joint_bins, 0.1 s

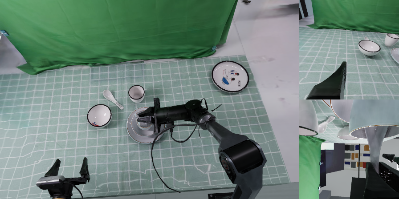R joints 19 112 -66 82 52 55, 338 23 143, 6 92 -39, -100 5 -3, 13. L joints -1 1 3 -6 16 1, 177 286 141, 96 -4 -28, -1 -100 9, 99. Camera 46 -15 936, 42 0 -91, -5 -100 -2

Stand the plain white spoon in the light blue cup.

128 129 129 129 128 126 0 128 128 128 128 128 128 255
